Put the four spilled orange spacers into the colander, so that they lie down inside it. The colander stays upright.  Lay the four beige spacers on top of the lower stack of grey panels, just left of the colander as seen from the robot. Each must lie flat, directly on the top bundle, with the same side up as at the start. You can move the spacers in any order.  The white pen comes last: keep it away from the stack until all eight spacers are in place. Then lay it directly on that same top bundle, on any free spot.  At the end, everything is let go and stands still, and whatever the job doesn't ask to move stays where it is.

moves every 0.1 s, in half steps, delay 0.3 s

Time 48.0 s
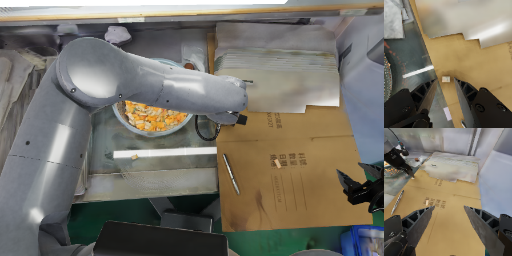C571 R599667279481571568596500527059e569639173 L524704323505598517596500472032e459592301

L500506498500498500476
L500504498500498500476
L500492498500500500487
L500480498500500500494
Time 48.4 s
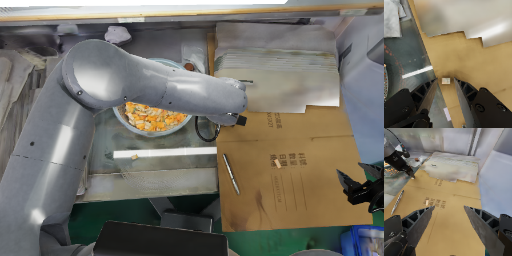C571 R599667279481571568596500527059e569639173 L524706323505598517596500473027e461593300

L500470500500500500494
L500464500500500500494
L500476500
L500490500
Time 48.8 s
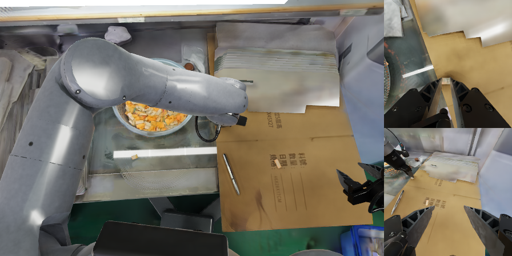C571 R599667279481571568596500527059e569639173 L524704322505598517596500473016e461591300

hold
hold
hold
hold
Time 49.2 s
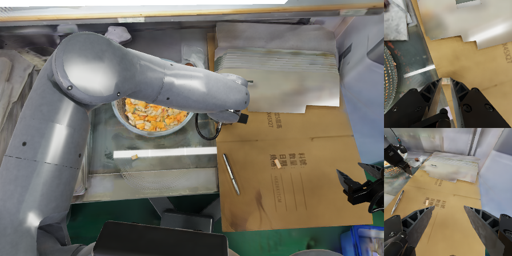C571 R599667279481571568596500527059e569639173 L524700322505598517596500473016e459588301

L483492487
L469484476
L435466454
L408452435500502500490
L390444424500510500490e382446495
L383442423500514500490e373452483
L378444431498516498490
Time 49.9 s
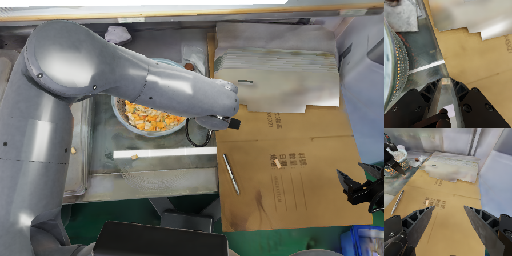C571 R599667279481571568596500527059e569639173 L515695315505598517596500473016e450582301

L369446445500518500490
L358456468500516500490
L355464484500516500490e338480403
L350470501500514500490e333504377
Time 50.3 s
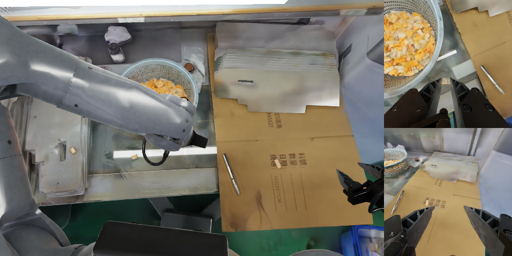C571 R599667279481571568596500527059e569639173 L491684301507598516593500462016e425572296

L354474504498514498490
L354474502498512498490
L356474498500512496490
L369472479502512494490
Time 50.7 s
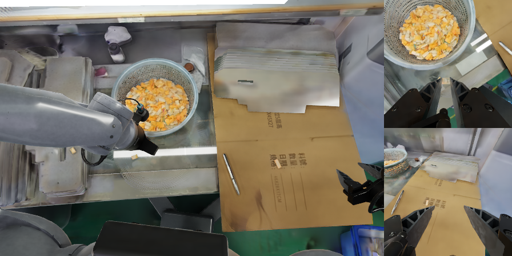C571 R599667279481571568596500527059e569639173 L461677298508599515585501448016e395568276

L360468464502520494490e530352366
L326470430500520500490e570306366
L296472401498514504490e592314363
L323498388496504504490e576374394
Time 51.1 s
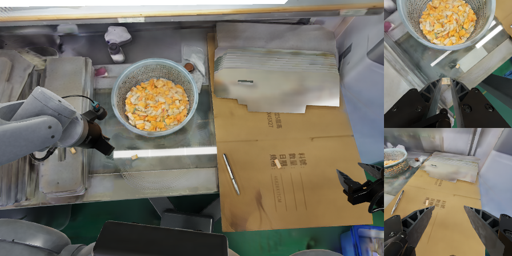C571 R599667279481571568596500527059e569639173 L439674298511598514580499440016e378573247

L370526393496496506490e547438443
L442534433496494502490
L482526467
L493514488500500500514
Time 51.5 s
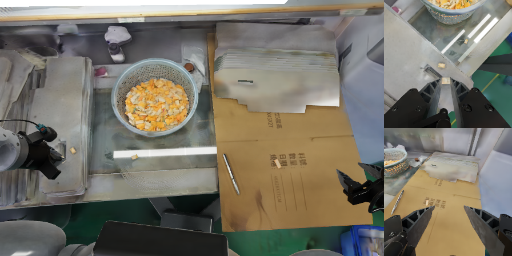C571 R599667279481571568596500527059e569639173 L411673283513598514574500432016e388548230

L498506494500500500509
L498502498498500500506
hold
hold
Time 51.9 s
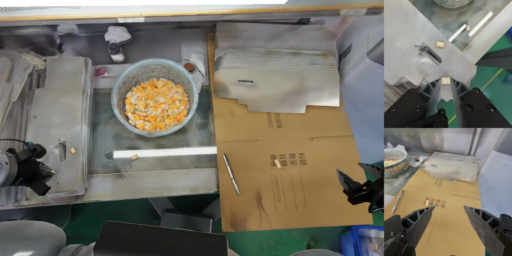C571 R599667279481571568596500527059e569639173 L407677277512598513575500433021e389547229

hold
hold
L507484512
L511466525
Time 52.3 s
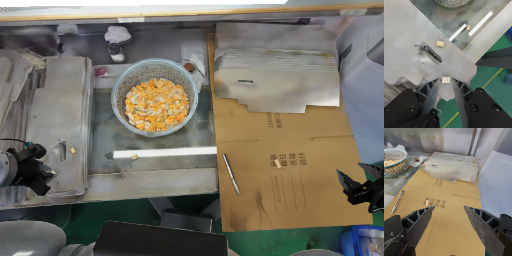C571 R599667279481571568596500527059e569639173 L406677277512598513575500433025e389547229

L541456554502510502500
L570458572502520502500
L614490570504534498500
L634520558504540498500
L638562534500544496500
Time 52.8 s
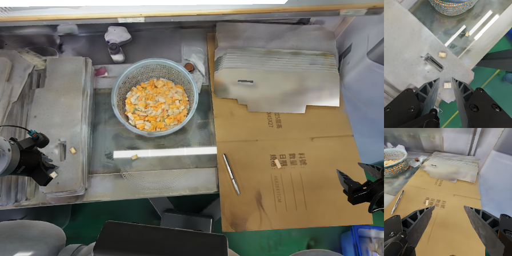C571 R599667279481571568596500527059e569639173 L412671283511599511572499431025e389548231

L631590523500544494500e463656622
L616608505498532492500e523586651
L606624502498532498500e570546682
L596618495496526498500e578544666
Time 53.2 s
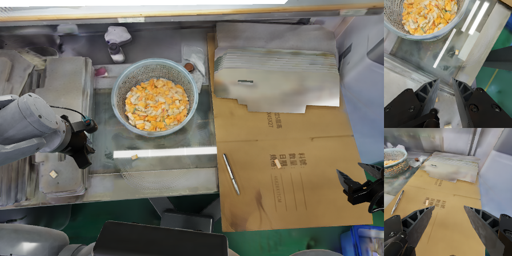C571 R599667279481571568596500527059e569639173 L435677294513599510551502414025e380567247

L591608487494518498500e576552642
L563570480494510496500e549542585
L523528481494506498500
hold
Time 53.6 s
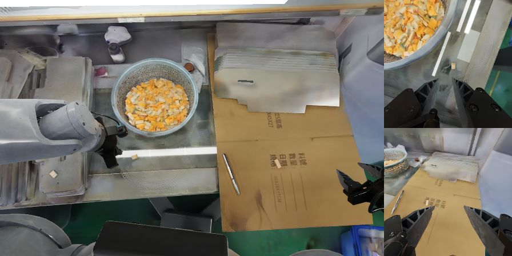C571 R599667279481571568596500527059e569639173 L448693297515598509539503408025e385575267

hold
hold
hold
L502514502
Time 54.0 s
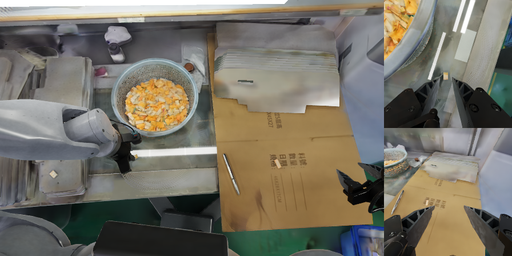C571 R599667279481571568596500527059e569639173 L454699295516598506536499407025e391580277

L502530502500504500500
L500536500
L500532498
L500522500
L498514500e519494519
L500510500e521490519
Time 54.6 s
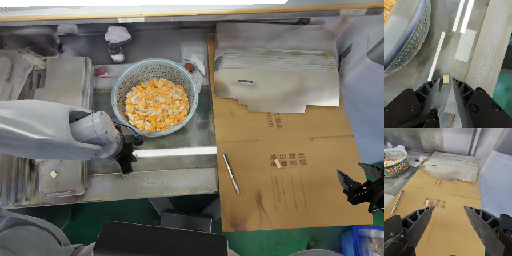C571 R599667279481571568596500527059e569639173 L454704295517598506534499406025e393582280

L496508500
L496506500500500502482
L496504500500500502482
L498490498500500500490
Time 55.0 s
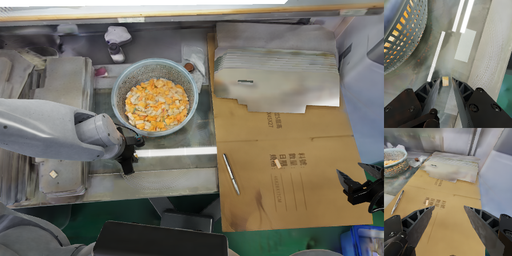C571 R599667279481571568596500527059e569639173 L455707295517598505534499406025e396582283

L498480498e506474498
L498470500e502468494
L496466500
L498478500
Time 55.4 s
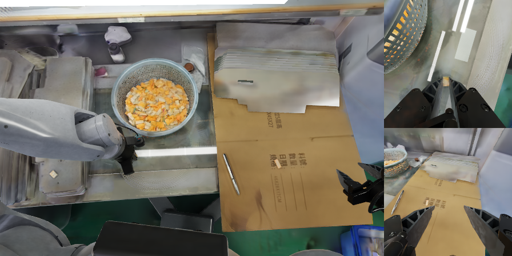C571 R599667279481571568596500527059e569639173 L454706295517598505534499406011e396581283

L498492500
hold
hold
hold
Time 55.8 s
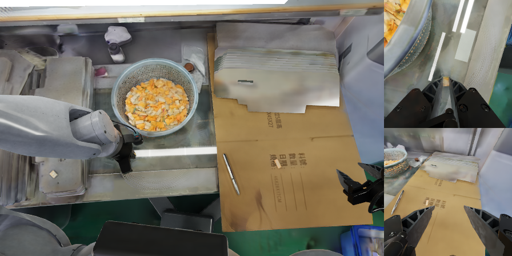C571 R599667279481571568596500527059e569639173 L454701295517598506534500406011e396576281

L488482497
L476466495
L452430497
L433400492
L421386490
L413386487506498498490e485402349
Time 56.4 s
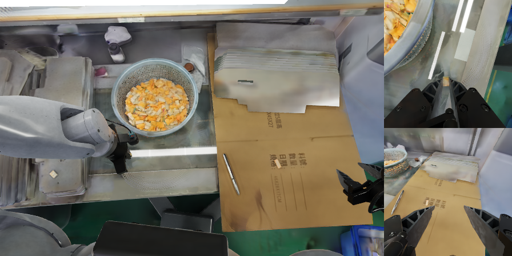C571 R599667279481571568596500527060e569639173 L450696294516599504533499406010e392572275

L394408474506498500490e520388363
L376432463504496502490e547390379
L396484460502494504490
L425526458502496504490
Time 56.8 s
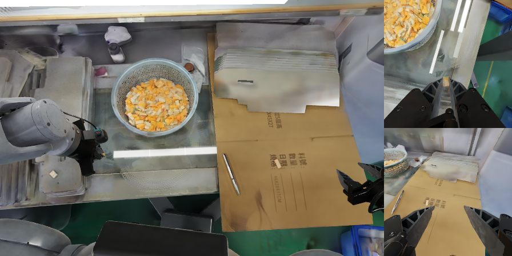C571 R599667279481571568596500527060e569639173 L435677289518598504532498405010e385558252

L462534464
L481526477
L494514492500500500514
L498506498500500500509
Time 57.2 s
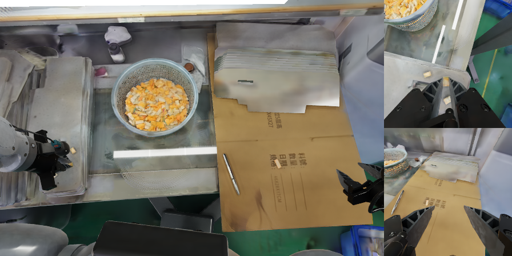C571 R599667279481571568596500527060e569639173 L418675281517598506533500406010e390546238

L500502500500500500506
hold
hold
hold
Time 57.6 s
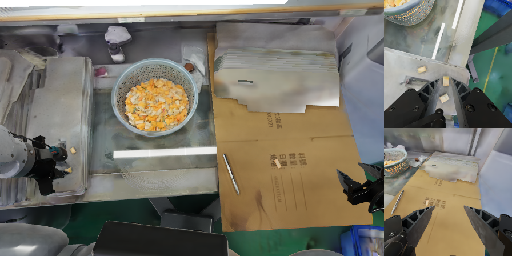C571 R599667279481571568596500527060e569639173 L416678279517598506534500406019e390547239

L509484512
L519466521
L559460545505500490500
L593462559509500479500
L624484559512502471521
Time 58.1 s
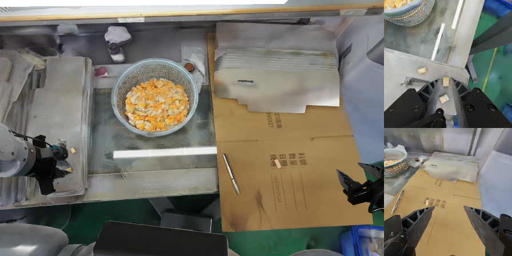C571 R599667279481571568596500527060e569639173 L417676280517598505534499406019e390547239

L637506554514502467521
L648520536510502467512
L652524527508502467500
L657522515506502472500
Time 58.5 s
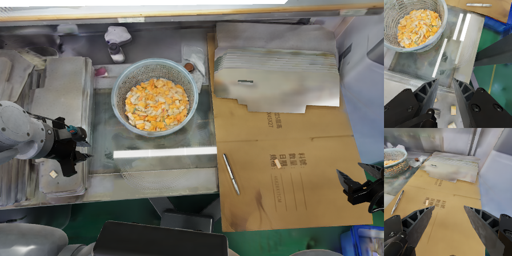C571 R599667279481571568596500527060e569639173 L436671291530594512535501406032e385555240

L657520507505498478500
L679512508505490478500e591452699
L708508502505494478500e649338788
L714518496506500496500e704276847
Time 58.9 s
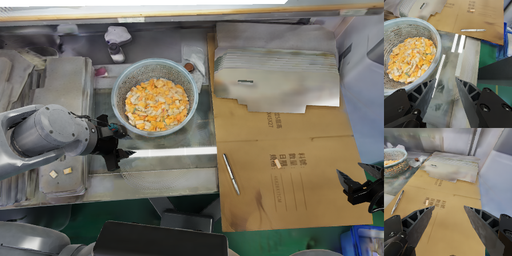C571 R599667279481571568596500527060e569639173 L461677296544588516532501405039e375588246

L730530485502504506500e761258870
L735546477501508520500e824242872
L727560469502512534500e870226844
L705576472503514548500e903218784
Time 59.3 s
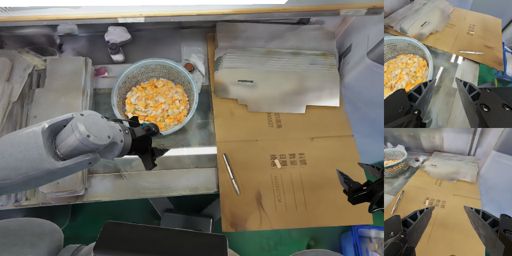C571 R599667279481571568596500527060e569639173 L486677297556581520540495409039e381614255

L676594488507510560500e914236701
L649606520518502565500e901284607
L645602546523496561500e862360521
L659576541520496543500e796438463
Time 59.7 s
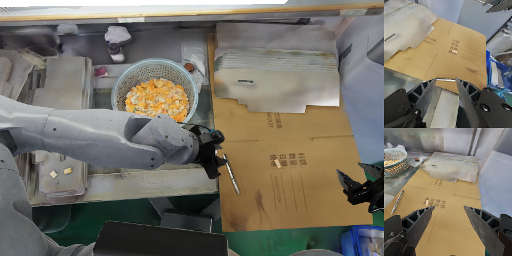C571 R599667279481571568596500527060e569639173 L526679287560580506534482408039e413611289

L671550512513498523500e732490431
L624524493506502506500
L570516494
L530510498e537498478
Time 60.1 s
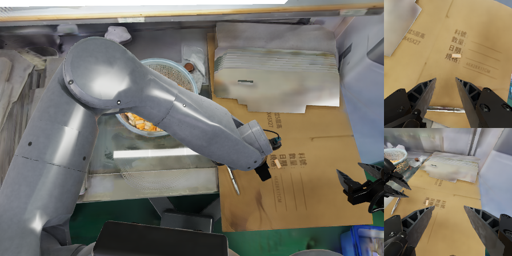C571 R599667279481571568596500527060e569639173 L554695290533594512539498408039e466591298

L510504495e519488487
L500500506
L500500504
hold
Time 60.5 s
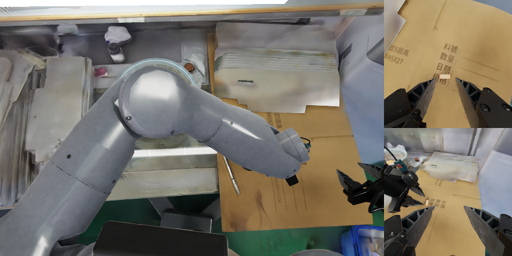C571 R599667279481571568596500527060e569639173 L567698288532594512538499408039e483593291

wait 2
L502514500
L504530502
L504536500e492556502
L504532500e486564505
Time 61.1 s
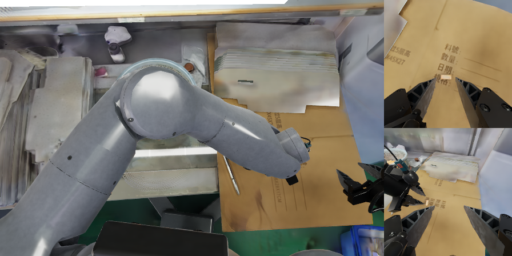C571 R599667279481571568596500527060e569639173 L567698289532594513538500408039e484593290

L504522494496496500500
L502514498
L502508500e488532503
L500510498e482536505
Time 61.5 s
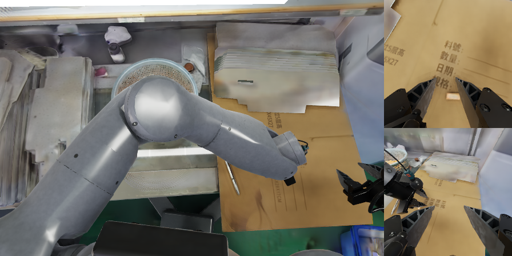C571 R599667279481571568596500527060e569639173 L568704289531594514538501407039e483601290

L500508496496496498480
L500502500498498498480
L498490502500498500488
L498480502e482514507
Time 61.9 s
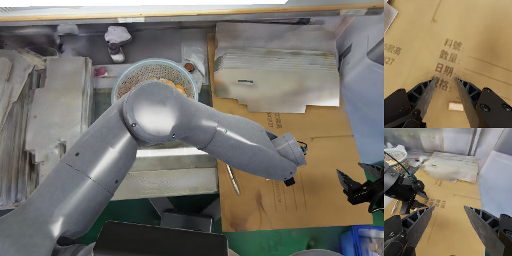C571 R599667279481571568596500527060e569639173 L568706289531594514538501408035e481606290

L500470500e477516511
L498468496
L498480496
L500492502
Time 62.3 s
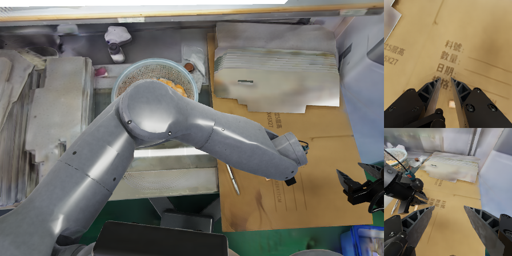C571 R599667279481571568596500527060e569639173 L568704289531594514539501408020e480607291

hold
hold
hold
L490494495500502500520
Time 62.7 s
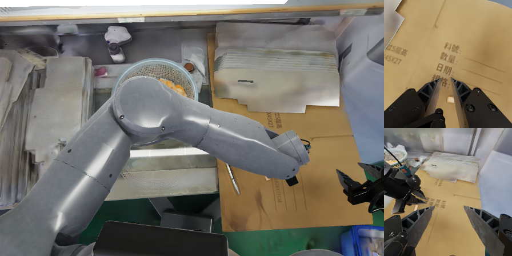C571 R599667279481571568596500527060e569639173 L568701288531594513539500408020e477607292

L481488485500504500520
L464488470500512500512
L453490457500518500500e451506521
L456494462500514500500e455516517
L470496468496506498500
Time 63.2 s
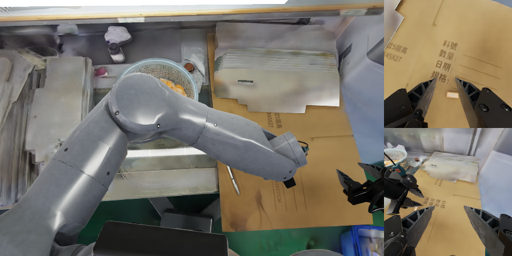C571 R599667279481571568596500527060e569639173 L565699286531594513536500407038e475606294

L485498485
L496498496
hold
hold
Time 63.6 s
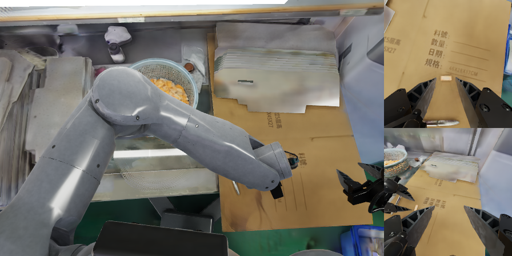C571 R599667279481571568596500527060e569639173 L558698279532594510529500404039e469607296

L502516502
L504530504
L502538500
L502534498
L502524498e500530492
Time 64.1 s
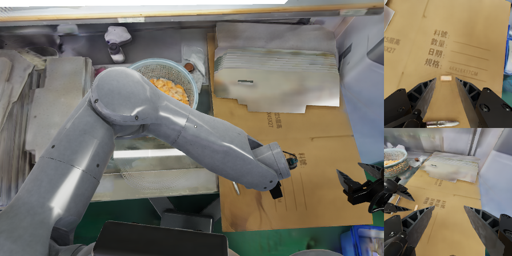C571 R599667279481571568596500527060e569639173 L558699280533594510529500404039e468608296

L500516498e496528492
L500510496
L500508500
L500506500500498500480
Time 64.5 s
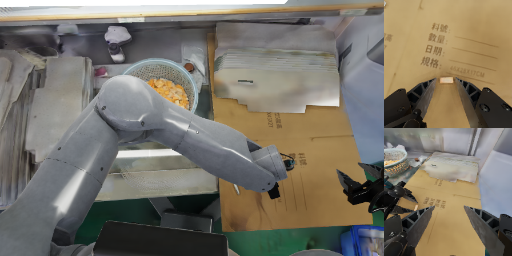C571 R599667279481571568596500527060e569639173 L558705280533594510528500404039e469612295

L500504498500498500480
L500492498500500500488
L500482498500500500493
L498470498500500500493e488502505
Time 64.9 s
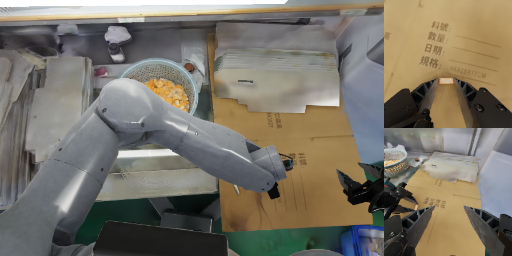C571 R599667279481571568596500527060e569639173 L558706280533594510530500404029e468614295

L496466500500500500493e484502505
L498478496
L500492498
hold
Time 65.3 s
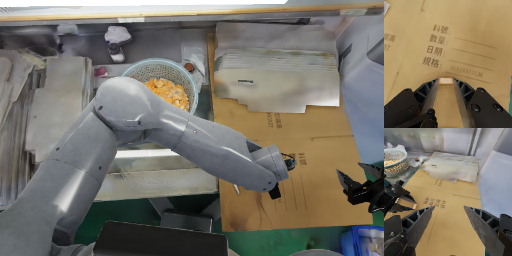C571 R599667279481571568596500527060e569639173 L558702280532594510530500404027e468614295

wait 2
L480496505
L460492508
L421482517
L391474522
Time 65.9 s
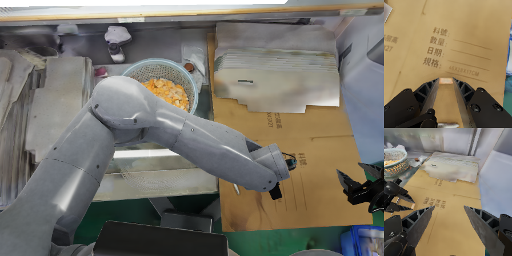C571 R599667279481571568596500527060e569639173 L557700279533594510529500404027e465613296

L369470529
L361466528e354478506
L357466528e345478491
L361466526
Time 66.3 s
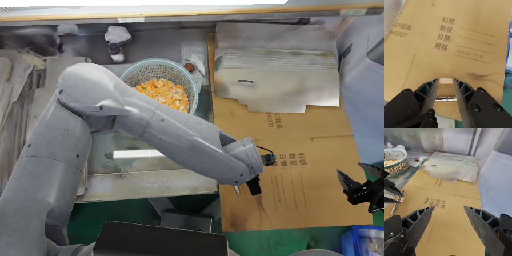C571 R599667279481571568596500527060e569639173 L541696282533594510529500404027e449609300

L359466528
L359466528
L357466528
L357466528
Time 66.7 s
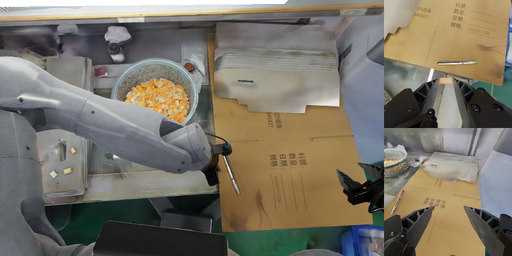C571 R599667279481571568596500527060e569639173 L513689288533594510529500404027e420603297

L357468530
L357468530
L358468532
L360468534
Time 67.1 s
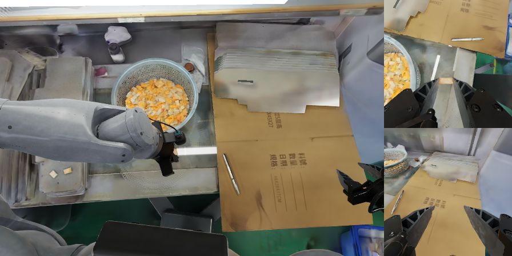C571 R599667279481571568596500527060e569639173 L485682293533594509527500404027e392594279

L360470534500494500490
L362470536502494500490
L362470536502494498490
L362470536
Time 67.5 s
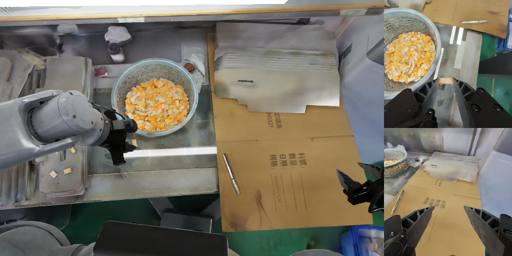C571 R599667279481571568596500527060e569639173 L457676298532594509527500404027e376593252

L358484536e499496448
L358496534e500484470
L379526521
L407546517
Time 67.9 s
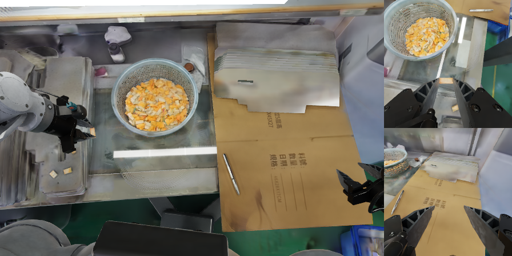C571 R599667279481571568596500527060e569639173 L429670305533594510528500404027e372597232

L446542507
L472530502
L492516498498500502514
L498508498498500502509
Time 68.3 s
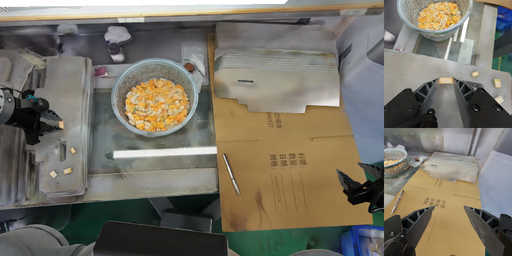C571 R599667279481571568596500527060e569639173 L408674310533594511529501404027e372596229

L502504498498502500505
L502504498
L502504498
L502502496
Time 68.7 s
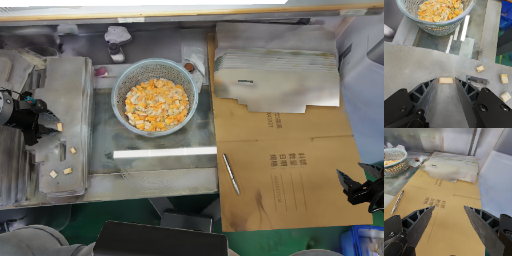C571 R599667279481571568596500527060e569639173 L405677310532594510530500405036e372595230

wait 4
L510486497
L522470495
L561458488502502500500
L593456481504506500500
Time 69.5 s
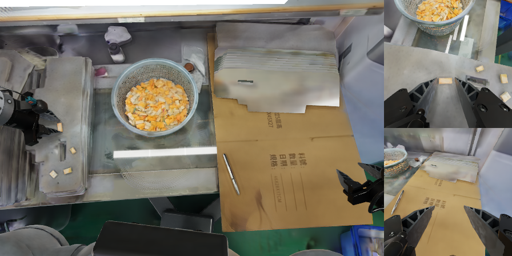C571 R599667279481571568596500527060e569639173 L406677310533594509529499404036e372595231

L623478475502526502483
L631500473502540504483
L638518468500556506490
L634526464498564508500
